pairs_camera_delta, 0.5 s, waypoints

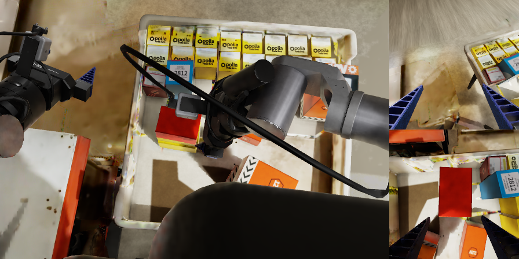R 14 -10 860, -46 14 87, 15 -96 23, 91. L -261 -144 834, 28 -59 76, 93 37 -6, 103. Camera 1014, 0 -23 -97

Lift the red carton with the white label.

R: position x=-55 y=-1 z=+36 rotation rx=+0.1 ry=+0.9 rz=+2.2 grip=+1
